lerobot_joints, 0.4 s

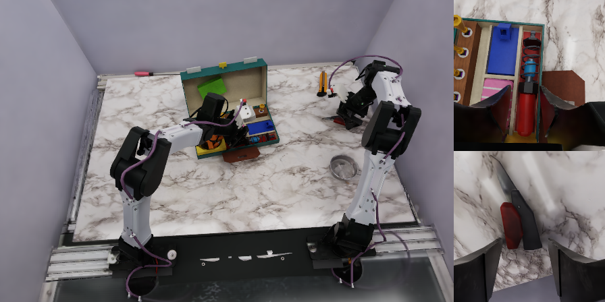R joints -19 142 125 -70 -16 -84, 463 -455 21, 12 24 -96, 90 -44 0, 67. L joints -31 117 74 4 38 25, 385 -37 65, 19 -84 -51, -97 -24 2, 42. Camera -127 40 890, 48 -1 -88, -5 -100 -2
{"right_j1.pos": -19.4, "right_j2.pos": 141.8, "right_j3.pos": 124.9, "right_j4.pos": -70.4, "right_j5.pos": -15.6, "right_j6.pos": -83.5, "right_grip.pos": 75, "left_j1.pos": -31.5, "left_j2.pos": 116.9, "left_j3.pos": 74.0, "left_j4.pos": 3.6, "left_j5.pos": 37.8, "left_j6.pos": 25.5, "left_grip.pos": 47}

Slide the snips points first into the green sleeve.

{"right_j1.pos": -19.4, "right_j2.pos": 141.8, "right_j3.pos": 124.2, "right_j4.pos": -70.1, "right_j5.pos": -15.6, "right_j6.pos": -83.2, "right_grip.pos": 76, "left_j1.pos": -33.1, "left_j2.pos": 96.3, "left_j3.pos": 54.8, "left_j4.pos": 10.5, "left_j5.pos": 19.1, "left_j6.pos": 10.4, "left_grip.pos": 47}
